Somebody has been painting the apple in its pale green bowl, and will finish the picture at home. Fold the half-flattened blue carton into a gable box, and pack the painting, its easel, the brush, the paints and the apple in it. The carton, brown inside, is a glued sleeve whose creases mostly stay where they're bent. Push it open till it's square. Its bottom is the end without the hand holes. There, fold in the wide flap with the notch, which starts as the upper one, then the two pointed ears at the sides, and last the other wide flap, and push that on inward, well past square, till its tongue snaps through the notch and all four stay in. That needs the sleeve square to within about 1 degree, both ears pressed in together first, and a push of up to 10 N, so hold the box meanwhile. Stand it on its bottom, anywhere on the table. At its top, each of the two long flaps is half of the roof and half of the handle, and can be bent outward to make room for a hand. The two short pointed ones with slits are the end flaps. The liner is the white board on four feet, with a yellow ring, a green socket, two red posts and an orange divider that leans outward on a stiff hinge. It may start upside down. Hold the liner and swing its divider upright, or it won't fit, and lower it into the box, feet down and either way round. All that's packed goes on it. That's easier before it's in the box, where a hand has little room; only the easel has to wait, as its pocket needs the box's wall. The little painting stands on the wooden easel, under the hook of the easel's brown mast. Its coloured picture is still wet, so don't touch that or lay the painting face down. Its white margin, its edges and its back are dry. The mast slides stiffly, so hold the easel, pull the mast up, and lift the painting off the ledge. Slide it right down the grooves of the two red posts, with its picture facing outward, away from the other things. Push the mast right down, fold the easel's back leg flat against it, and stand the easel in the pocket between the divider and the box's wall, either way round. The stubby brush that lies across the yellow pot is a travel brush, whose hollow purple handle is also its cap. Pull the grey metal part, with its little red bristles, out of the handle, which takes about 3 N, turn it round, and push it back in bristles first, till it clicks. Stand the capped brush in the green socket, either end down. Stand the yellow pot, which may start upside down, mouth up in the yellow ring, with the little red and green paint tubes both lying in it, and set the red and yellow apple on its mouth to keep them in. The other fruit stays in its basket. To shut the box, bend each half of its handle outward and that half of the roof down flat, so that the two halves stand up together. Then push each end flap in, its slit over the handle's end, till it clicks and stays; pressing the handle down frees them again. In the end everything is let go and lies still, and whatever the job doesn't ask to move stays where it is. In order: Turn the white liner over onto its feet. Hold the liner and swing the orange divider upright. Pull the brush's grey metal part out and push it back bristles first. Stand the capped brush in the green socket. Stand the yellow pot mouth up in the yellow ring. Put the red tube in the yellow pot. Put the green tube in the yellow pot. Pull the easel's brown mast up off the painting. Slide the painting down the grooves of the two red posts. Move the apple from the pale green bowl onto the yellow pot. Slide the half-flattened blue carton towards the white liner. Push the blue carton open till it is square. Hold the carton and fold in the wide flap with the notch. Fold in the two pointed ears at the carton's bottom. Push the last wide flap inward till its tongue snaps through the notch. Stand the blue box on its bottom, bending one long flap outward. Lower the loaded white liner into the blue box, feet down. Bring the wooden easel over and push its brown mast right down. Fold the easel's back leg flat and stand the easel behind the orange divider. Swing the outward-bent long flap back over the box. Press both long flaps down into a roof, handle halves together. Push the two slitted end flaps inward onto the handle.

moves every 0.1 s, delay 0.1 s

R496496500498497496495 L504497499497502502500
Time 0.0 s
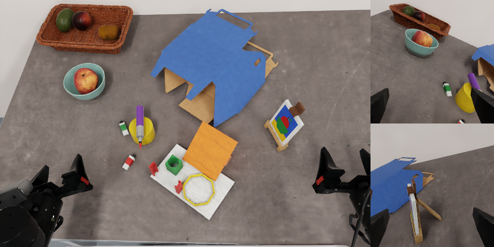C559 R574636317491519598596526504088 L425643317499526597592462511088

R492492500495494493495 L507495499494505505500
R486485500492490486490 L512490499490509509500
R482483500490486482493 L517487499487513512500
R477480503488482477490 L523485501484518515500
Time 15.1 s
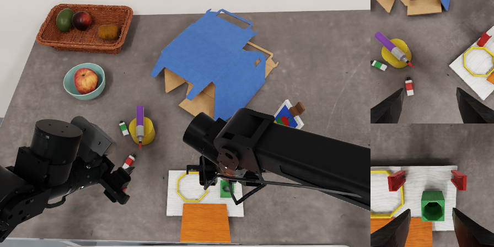C559 R516655311501600504600499496043 L465636309541578547566510426048

R502498499474499500500 L543513460510531509485
R502496499478500502500 L544514459511532508489
R502497498481500502500 L545514460512532507500
R501498496488500502500 L541512465511528505500
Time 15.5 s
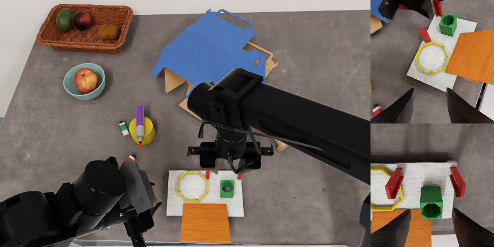C559 R517654313499597477600500495043 L482641292551578536527526407032

R500500494494499501500 L536509469510525504500
R499501495497499500500 L527507477508519503500
R499501496 L521506483507514502500
R499501496 L511503493504507500500
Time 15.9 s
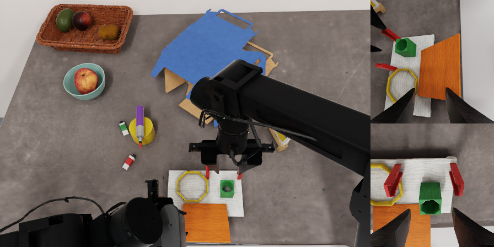C559 R517654313499597474600500496043 L493644282557577529500535406031

R499501496 L504501498502503500500
R499501497
hold
hold
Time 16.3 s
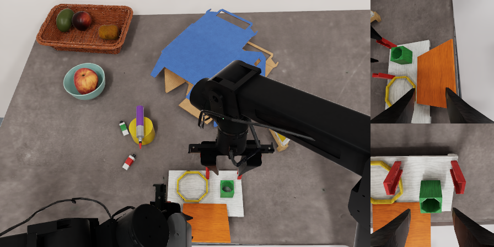C559 R517654312499596472600500496043 L494644282557577528497537407031

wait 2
R500509495
R499517490
R498518490
R497509496
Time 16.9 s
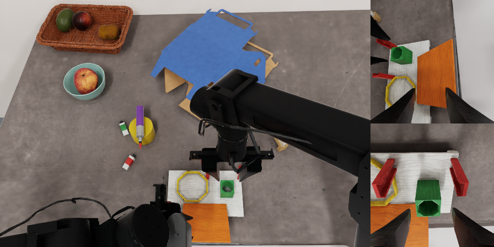C559 R517659309500596471600499497043 L494644282557577528497537407031

R498508499
R499509498
R499509498
R499507499
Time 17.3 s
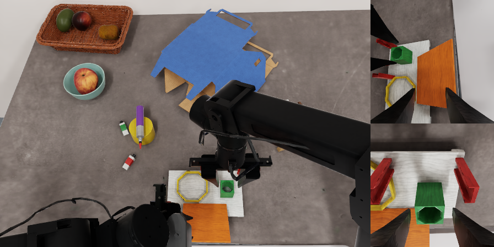C559 R517662308500596471600499497043 L494644282557577528497537407031

R499507499
R499507499
R499507499
R499506499
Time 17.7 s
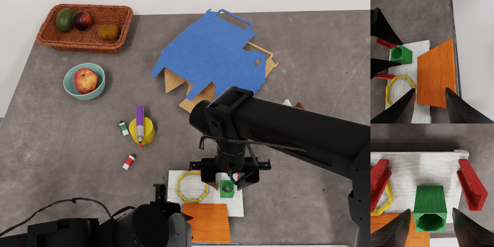C559 R517665307499596472600500497043 L494644282557577528497537407031

R499503500501501500475
R499501500501501500475
R499500500500500500485
R500500501500501500489
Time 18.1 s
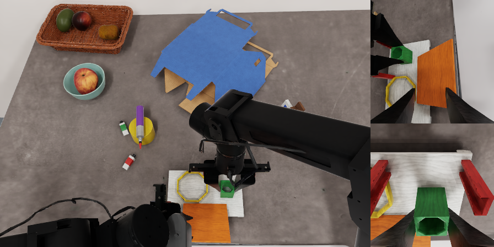C559 R517666306499596472600500497030 L494644282557577529497537407031

R500500501501501500489
R500500500501500500489
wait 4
L501514498
L502528495501500499500
L502536494
L504533497
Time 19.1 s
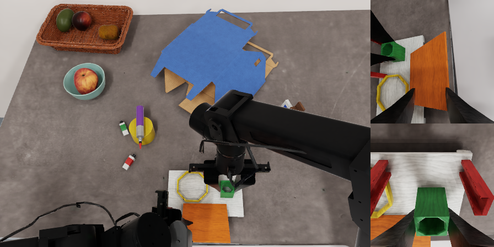C559 R517666306499596472600500497030 L494654280557577529495538408031

L504516503
L504501507
L504489511496499498500
L503484512492500500500
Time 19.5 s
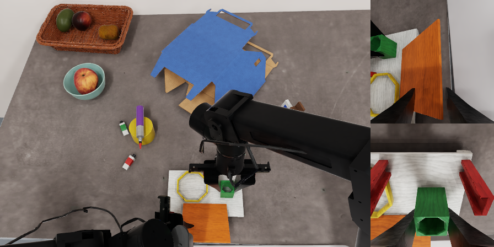C559 R517666306499596472600500497030 L495658282557577529498537407031

L502483513489501500492
L503481517490500499492
L503482519490500499491
L503484521491500499495
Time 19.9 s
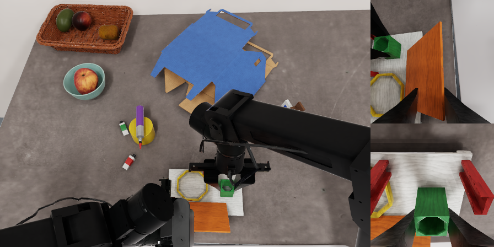C559 R517666307499596473600500496030 L495653286556581515496521402023

L502486523492500499493
L502489524492500500495
L501492524492500500493
L500495521493500500495
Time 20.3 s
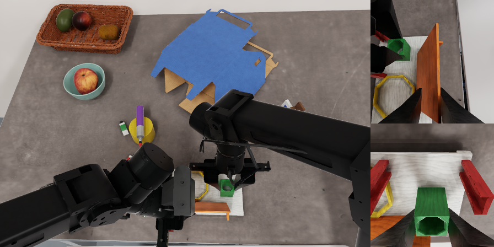C559 R517666307499596473600500497030 L496649294557582504496508400015

L499497517495499500500
L499498514496499501500
L499499512497499501500
L499500512497499501500
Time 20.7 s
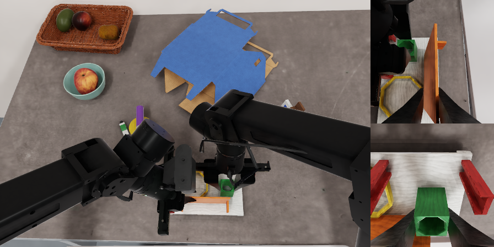C559 R517666307499596473600500497030 L496648298557582498497500400013

L499500512497499501500
L499500512498499501500
L499500510498500501500
L499500508
